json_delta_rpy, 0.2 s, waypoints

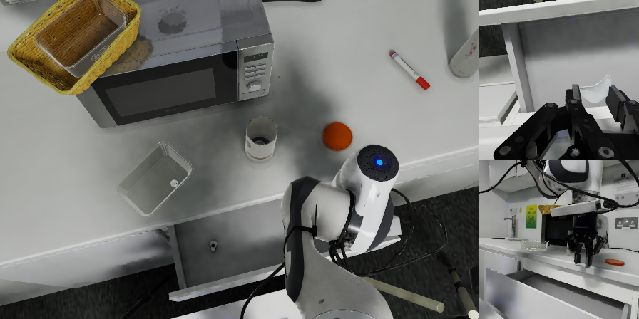R 309 -281 24, -1 0 -100, 10 100 0, 34. Camera 140 -8 1050, 31 -7 -95, -22 -97 0

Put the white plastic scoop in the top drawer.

{"arm": {"position": {"x": 7.5, "y": -12.0, "z": -60.0}, "rotation": {"roll": -0.1, "pitch": -0.3, "yaw": 2.4}, "grip": 0.00}}
